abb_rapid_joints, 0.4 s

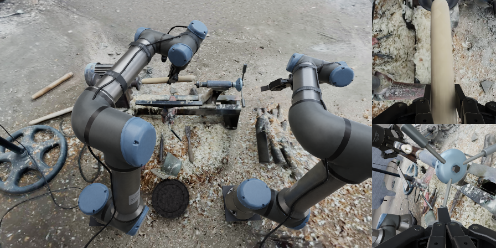R joints -115 -102 -94 -111 148 -67, 453 -418 344, 5 90 -42, 36 -41 -84, 0. L joints -115 -111 -73 -95 112 -114, 536 20 321, 2 40 -92, 100 -6 0, 30. Camera -162 -21 1107, 49 -3 -87, -3 -100 2
T_ROB_R: MoveAbsJ [-114.7,-102.4,-94.5,-111.2,147.7,-66.6], vmax, fine, tool0;
T_ROB_R: g_MoveTo 0.0;
T_ROB_L: MoveAbsJ [-115.1,-111.5,-73.0,-94.8,111.7,-114.3], vmax, fine, tool0;
T_ROB_L: g_MoveTo 30.2;

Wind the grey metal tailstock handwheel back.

T_ROB_L: MoveAbsJ [-115.5,-114.3,-60.1,-108.3,117.3,-116.9], vmax, fine, tool0;
T_ROB_L: g_MoveTo 0.0;
